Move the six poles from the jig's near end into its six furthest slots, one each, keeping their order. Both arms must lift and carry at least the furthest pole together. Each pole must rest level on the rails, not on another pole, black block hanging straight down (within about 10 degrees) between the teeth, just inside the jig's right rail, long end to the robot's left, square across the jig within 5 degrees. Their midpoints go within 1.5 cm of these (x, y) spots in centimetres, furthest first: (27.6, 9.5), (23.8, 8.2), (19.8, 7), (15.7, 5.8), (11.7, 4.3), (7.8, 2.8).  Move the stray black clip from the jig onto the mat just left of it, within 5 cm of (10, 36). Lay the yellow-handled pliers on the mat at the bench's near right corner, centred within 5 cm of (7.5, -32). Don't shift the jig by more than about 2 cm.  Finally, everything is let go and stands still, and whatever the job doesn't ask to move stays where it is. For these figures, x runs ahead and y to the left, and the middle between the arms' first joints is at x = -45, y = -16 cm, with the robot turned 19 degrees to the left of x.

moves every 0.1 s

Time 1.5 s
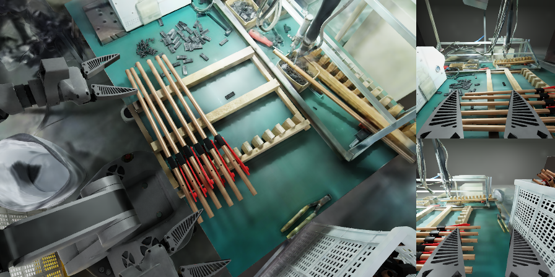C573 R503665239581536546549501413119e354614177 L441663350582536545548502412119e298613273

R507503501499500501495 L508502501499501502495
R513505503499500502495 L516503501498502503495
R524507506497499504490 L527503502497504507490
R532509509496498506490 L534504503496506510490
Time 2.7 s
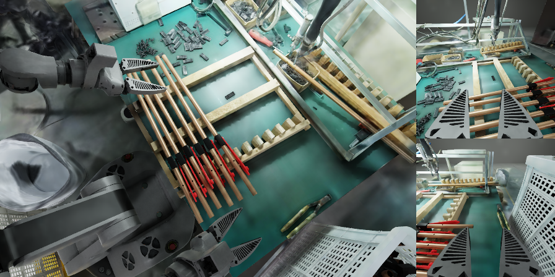C573 R527676244569558543553501415074e403657184 L465669349578556527532500405075e327649314

R524504503494499506490e591498451 L516503510496504515490e531451633
R523504500493499507490e590490452 L514501517496503517490e532428641
R530507498491499510492e603483460 L519504523495503520490e543400648
R539507497489499512500e613477472 L525508529495502522490e558385643
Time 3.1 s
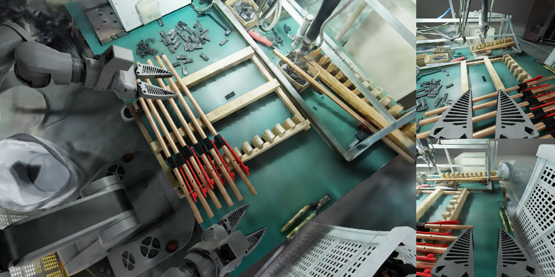C573 R531679248563565543555501417061e425656174 L475670342577561516522497402059e335639340

R546507495488500513500e614468477 L527512538496500524490e570383625
R549507496487499513500e612451472 L529514550497493524490e579374604
R552505492487500512500e604441474 L533508560499487521490e581382576
R554501488488502509500e585442486 L537500561500485516490e578397551
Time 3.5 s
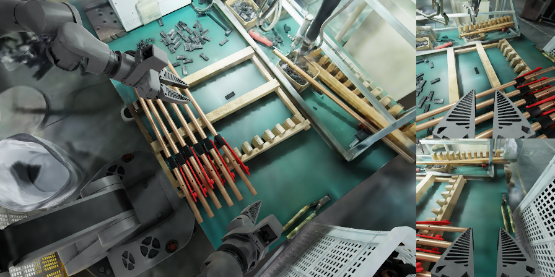C573 R543686250548581535558501419061e459643167 L484679341562579507519494402042e358612369

R551499493490501508500 L543496556499483514490e582405535
R545500501492499509500 L549494551497482514490e589409523
R540494502494500506500e547467522 L547491547497483512490e581421514
R538494507495499506500e542469529 L550489546497483513494e583426504
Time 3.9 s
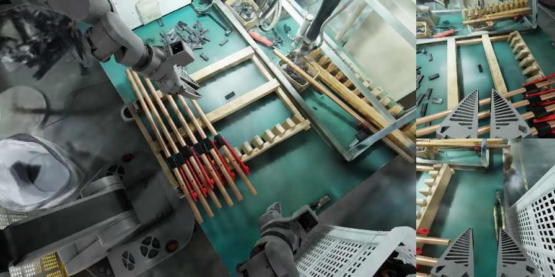C573 R554690249537589526559499419061e478631173 L492684344550586507528492404028e376596376

R540498507495499507500 L553488542497484513500e585435494
R540496509495499506500 L553484536498487511500e576448487
R534504509495499507500 L553484525498490508500e568464480
R537505505496500506500 L542497509497493507500
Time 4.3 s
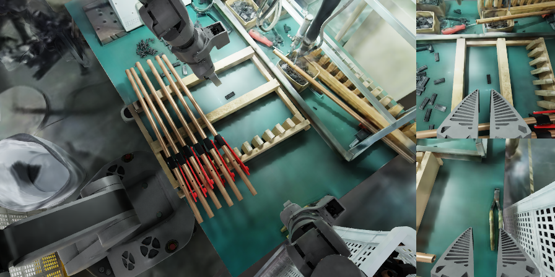C573 R566698250522596517561500421061e493618189 L508684356531595509546493412026e405579371

R536501505497500505500 L530509500496495507500
R524496507 L517508497497498505500
R515497507499500501500 L511510496497499503500e525489483
R509508500498499502500 L508513497497498503500e523488483
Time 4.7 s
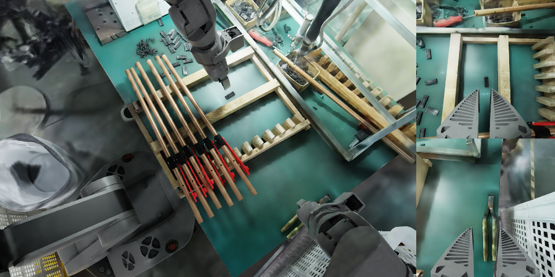C573 R574700250517598514561500421061e499610199 L514690355523597505550493414026e419577364

R507509500e506486512 L513505502498497502500
R509505502499500501500e505486508 L510505500498498502500
R510499504 L504509498
R509497506 L502509497499500502500e514494486
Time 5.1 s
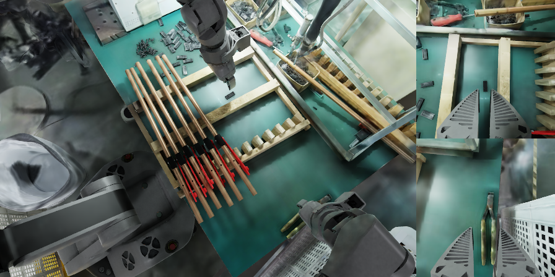C573 R576703251515598512561501421061e501606204 L516694356520598504553493415026e425576359

R506502500499499500500 L501508498499499502500e514492486
R504504498 L508498499
R504502501 L506500499
R504504499 L503504499499499501500
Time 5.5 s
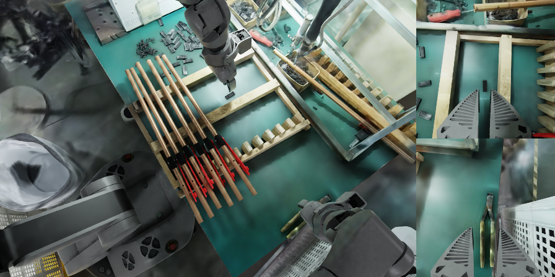C573 R577705250514598512562501422061e501605206 L518695356519598504554493416026e428575355

R504505498499500500500e502493505 L501506500e509499490
R503503498e502492504 L500505498
R505493507 L504498499
R501497506 L503497499
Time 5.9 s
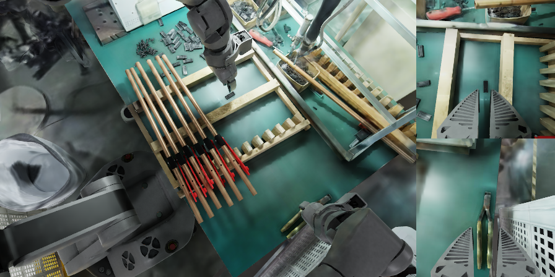C573 R578706249514598511562499422061e501604207 L517697356518598503554493416026e430575353

R499500503 L501499498
R500500502 L501499498
hold
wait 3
R500503501 L502509501
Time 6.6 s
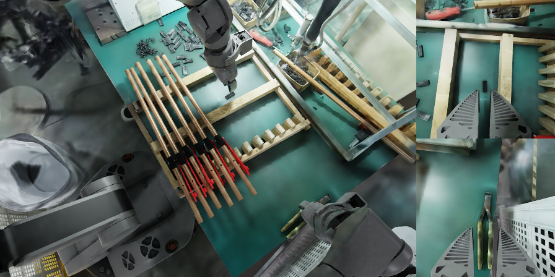C573 R578706249514598511562500422061e501604207 L518696356518598503554493416026e430574353

R500506500501499501500 L504519502
R501508499 L504528502
R504508496 L503532500
R504507497 L501527499
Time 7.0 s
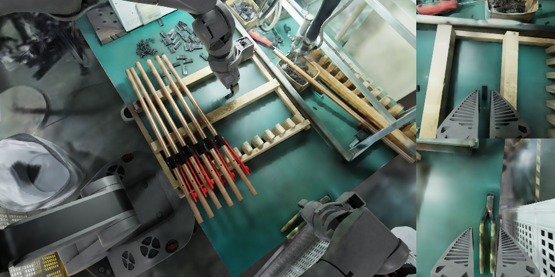C573 R577708251513598513562502422061e501605208 L521705357519598503555492417026e435580348

R502507496 L500521498
R502506496 L499513499
R502505495e501497498 L498510499
R502504494e501497497 L498506500
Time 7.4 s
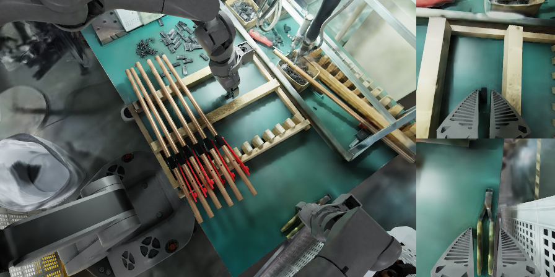C573 R577711250512598512563502422061e501605209 L521710356519598503555492417026e437583344

R504496502 L498503500
R500500500500500500500 L500500500500500500500
hold
R500501498
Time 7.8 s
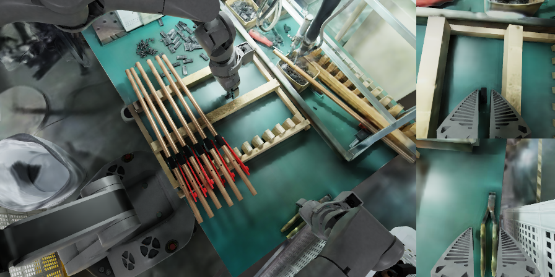C573 R577710252512598514563503422061e501605209 L521710356519598503555492417026e437584344

R500501497
R500501497
R500501497
R500501497
R500501497
R500501497
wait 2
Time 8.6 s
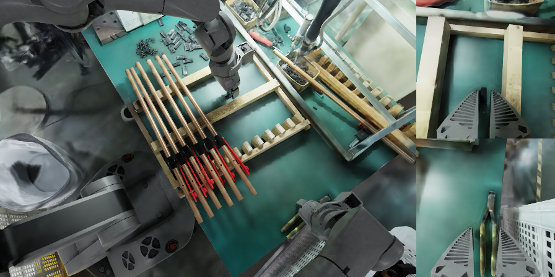C573 R577710251512598513563503422061e501605209 L521710356519598503555492417026e437583345

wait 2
R500499499 L499494500
R500497499 L498488500
R500495499 L497474499
R500492501 L496468498
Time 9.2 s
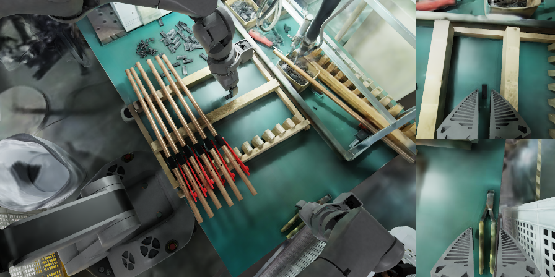C573 R577709250512598512563502422061e501605208 L519704356518598503555493417026e434580348

R500493502 L498474500
R499491503 L498479501
R498489504 L498479499
R498490504 L499483499
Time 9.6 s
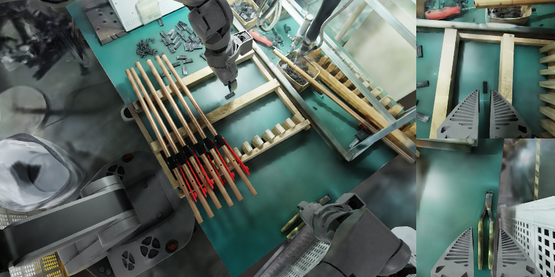C573 R577707249513598512563501422061e502603207 L518696356518598503555493417026e431575353

R498491504e503489493 L500490500500494500500
R498490504e503488492 L499494500501489501500
R505487504 L499497499502486502500
R503491503 L500498499502484502500
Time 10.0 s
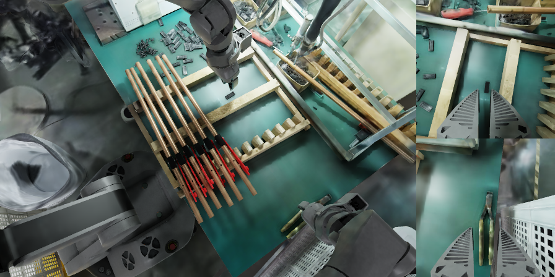C573 R576704249512599512563502422061e502600205 L517695357516598508565495424026e430574353

R502498500500500499500 L500500498502484502500
R502502500499500498500 L500501497501484502500
R501504502 L500502496501486502500
R500505505 L504497500502488501500
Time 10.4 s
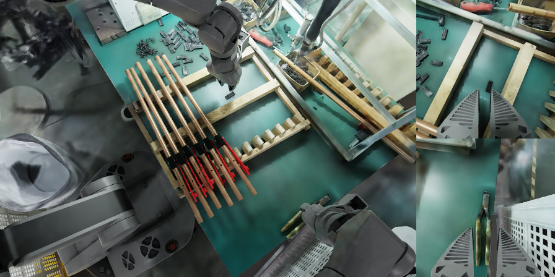C573 R578704248515598510563499422061e502600204 L516696357510599513580500441026e433573350

R499503505 L505497500501494500500
R499503505e501495502 L502501499
R499503503e501494501 L500504499
R503496509 L499505497
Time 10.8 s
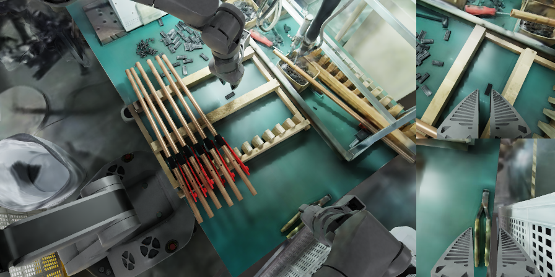C573 R577706247514598510563498422061e502600204 L518696358510598515583500445026e434573348

R501497508 L499503497
R499499506 L499501497
R499499506 L499500497
R499499506 L500500497
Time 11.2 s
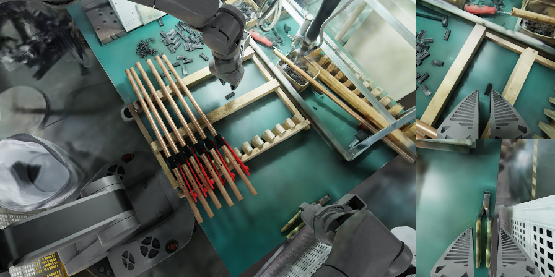C573 R577706248514598511563499422061e502599204 L518697358510598515583500445026e434573348

R500499504 L500500497
R500499502 L500500498
hold
hold
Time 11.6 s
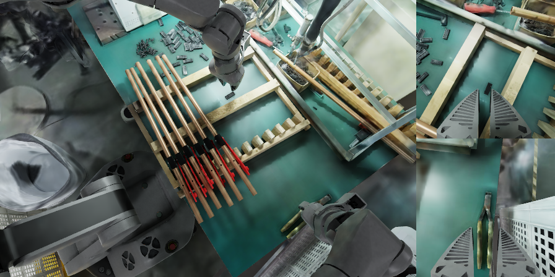C573 R577706249514598511563500422061e502599205 L518697357510598514583500445026e434573348

hold
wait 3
R501501500 L500501500499509499500
R501503501 L501501499498519498500
R502505501 L501500501497522497500
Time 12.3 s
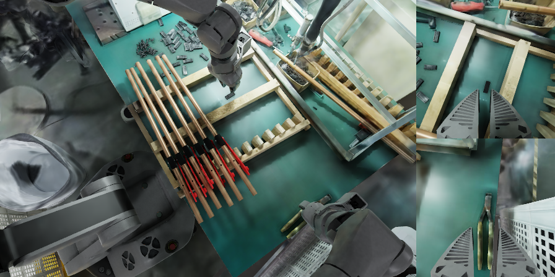C573 R578706250514598512563500422061e502599205 L518697356512599511575498434026e433573349

R502507500 L501499502497520497500e492501510
R502507498 L501499503498517497500e494502508
R502507498 L499503501498516498500
R502507497 L501510502499509499500
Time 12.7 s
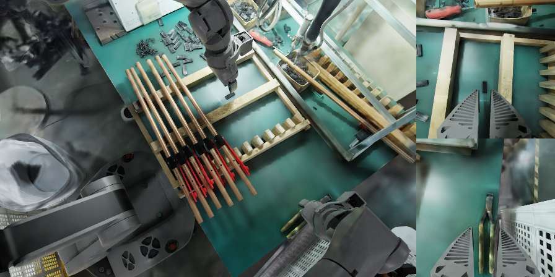C573 R578708251514598512562501422061e502601207 L518698356518598503555492417026e432574351

R502507497 L503518502
R502506496 L504525500
R501505496 L505528500
R501504496 L504523500
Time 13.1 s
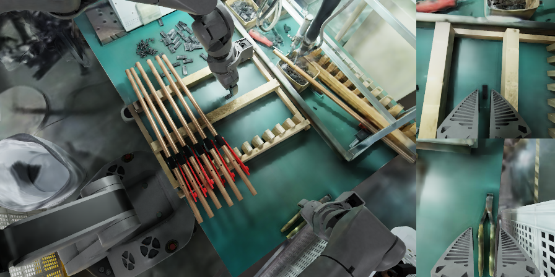C573 R578709251514598512562501422061e502601208 L520706356519598503554492416026e435579346

R501504496 L502517500
R502504496 L501510501
R502504496 L501507501
R501503496 L501504501
